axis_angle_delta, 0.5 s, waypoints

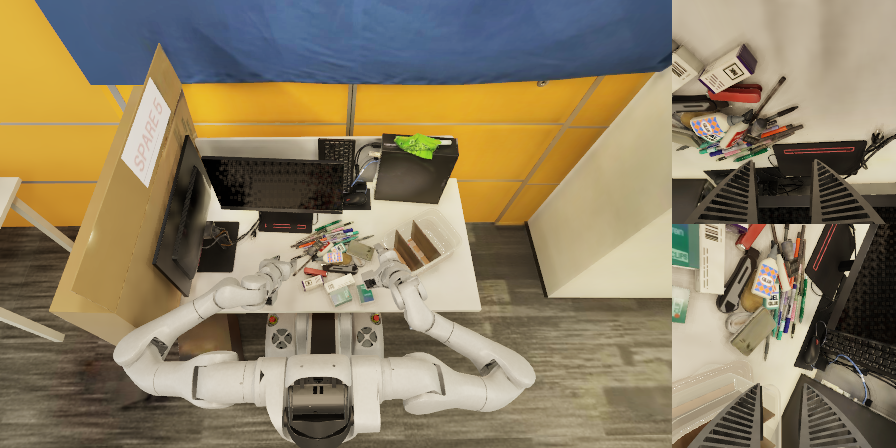R 459 -202 230, 71 10 -70, 63 36 69, 37. L 461 122 169, 64 -18 -75, 22 98 -5, 54. Camera -130 -25 1473, 49 -2 -87, -3 -100 1

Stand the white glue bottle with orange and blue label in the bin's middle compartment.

right position: 3.4 1.6 -0.2; rotation: -0.64 0.12 0.76 29.9; gripper: 3.6
left position: 2.3 -6.1 -1.2; rotation: 0.45 0.10 -0.89 34.6; gripper: 5.3
